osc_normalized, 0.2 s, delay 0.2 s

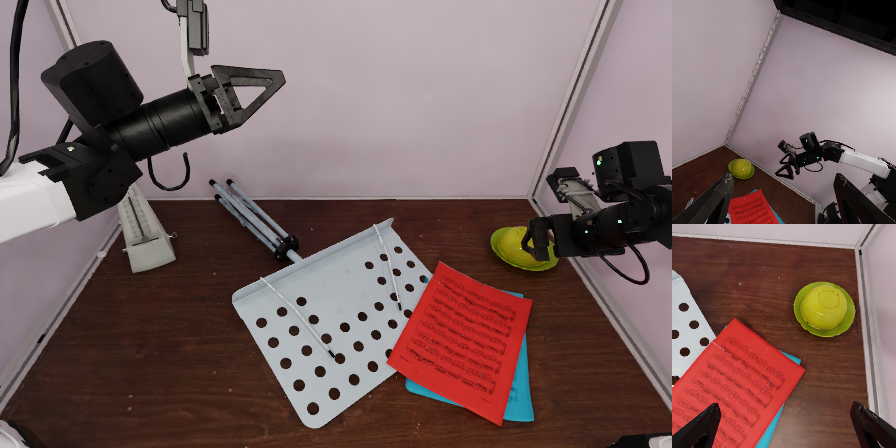R 335 -374 210, 63 7 -77, 10 -99 0, 94. L 321 80 490, 37 -90 22, -87 -25 42, 75. Camera -163 0 661, 77 0 -63, 0 -100 0

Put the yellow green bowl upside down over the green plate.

done
